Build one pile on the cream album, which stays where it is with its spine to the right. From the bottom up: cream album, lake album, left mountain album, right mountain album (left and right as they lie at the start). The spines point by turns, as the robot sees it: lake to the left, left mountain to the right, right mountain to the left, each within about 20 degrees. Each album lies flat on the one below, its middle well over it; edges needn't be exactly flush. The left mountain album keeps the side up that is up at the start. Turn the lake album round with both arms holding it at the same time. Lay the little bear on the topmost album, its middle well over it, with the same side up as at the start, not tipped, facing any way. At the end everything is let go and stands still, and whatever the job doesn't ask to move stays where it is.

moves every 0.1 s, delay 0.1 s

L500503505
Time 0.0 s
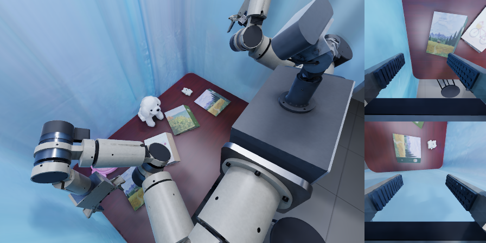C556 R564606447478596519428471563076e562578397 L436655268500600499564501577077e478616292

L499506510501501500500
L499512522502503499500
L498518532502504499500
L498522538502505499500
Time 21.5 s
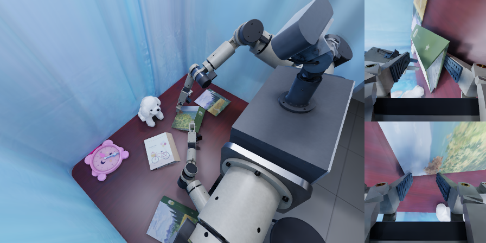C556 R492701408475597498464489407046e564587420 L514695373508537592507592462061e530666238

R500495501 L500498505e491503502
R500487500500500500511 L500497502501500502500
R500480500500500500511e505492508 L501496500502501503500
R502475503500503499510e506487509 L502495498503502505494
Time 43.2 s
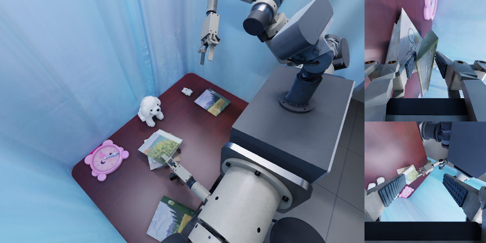C556 R523606396490563423532428438068e575554412 L476685319435531569472405516037e559645208

hold
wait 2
L500501500500500498505
L500502500500500497505
L500503501501499496507
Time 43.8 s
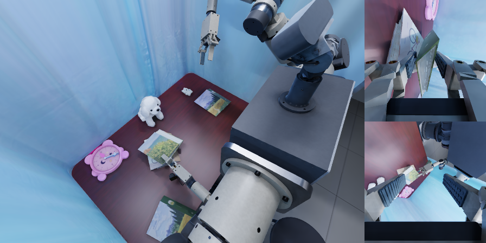C556 R523606396490563423532428438068e575554412 L476685318435532569470406516038e558646208

L500504501502499494500
L499504500501499493506
L499504500501499493500
L503503498501499495500
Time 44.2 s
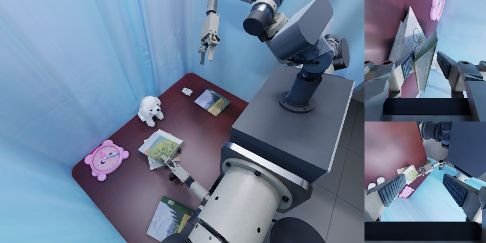C556 R523606396490563423532428438068e575554412 L476687318437537568461409514045e557647207

L505502495501499496500
L509501491501500497500
L512500487
L513501486
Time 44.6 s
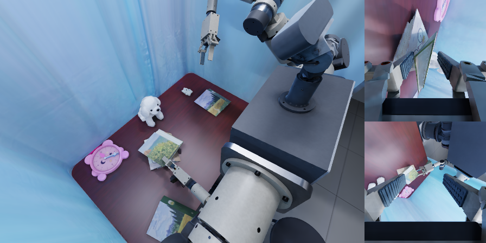C556 R523606396490563423532428438068e575554412 L478687316438538568457410512046e558645205

L513501486e513481491
L510501489e510485494
L507502492
L504501496
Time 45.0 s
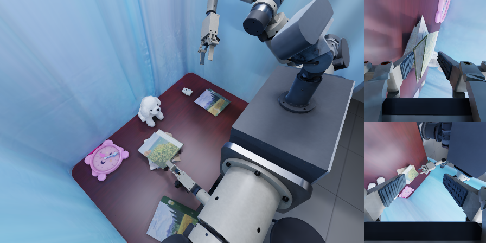C556 R523606396490563423532428438068e575554412 L483687311438539569457410512046e562639201

L502501499
hold
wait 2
L504500495500498499500
L508500490501497498500
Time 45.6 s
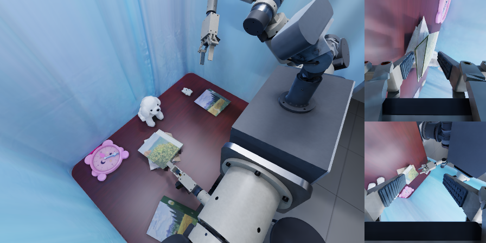C556 R523606396490563423532428438068e575554412 L484687310438539568457410512046e563636200

L519500476503494496500
L528499465505491495500
L535501457504490495505
L539501452504489495505
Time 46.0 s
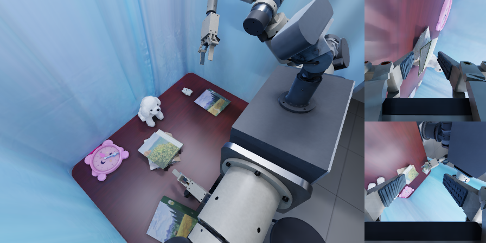C556 R523606396490563423532428438068e575554412 L493686298433537564452412501047e572620200

L541503450502492497506
L540505451500495501500
L539506451497498506500
L537507452495501508500
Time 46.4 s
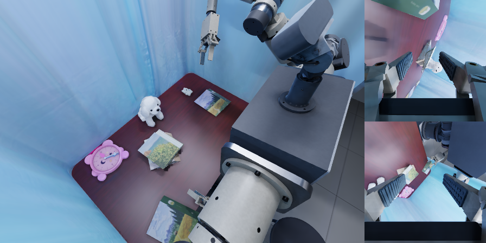C556 R523606396490563423532428438068e575554412 L510686277426535557453412493052e576603199

L528508450495501512500e492514485
L518509450496501516500e490530486
L504510452498500520506
L493512452498499523506
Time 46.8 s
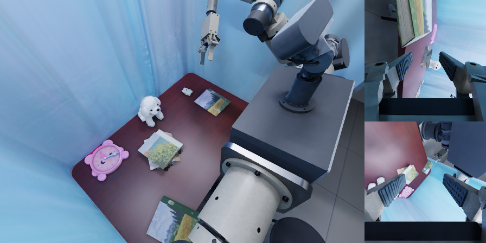C556 R523606396490563423532428438068e575554412 L521688255420521556474403499053e572611195

L489517464499499519505
L489521477500500513500
L492522490500500507500
L494523499
